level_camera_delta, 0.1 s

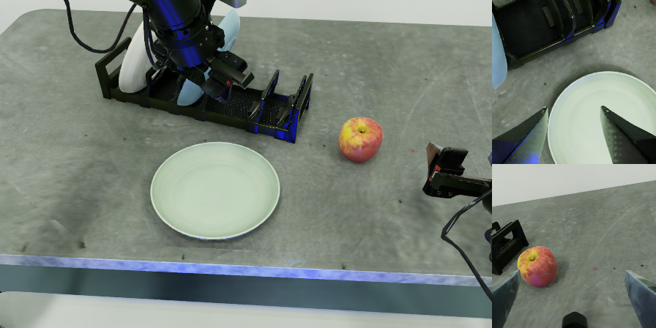R 292 346 374, -8 25 97, 98 20 3, 88. L -40 316 468, 22 91 35, 74 8 -66, 44. Camera 474, 2 70 71, 100 -2 0

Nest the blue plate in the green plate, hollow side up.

R500500500 L490476531499499485501
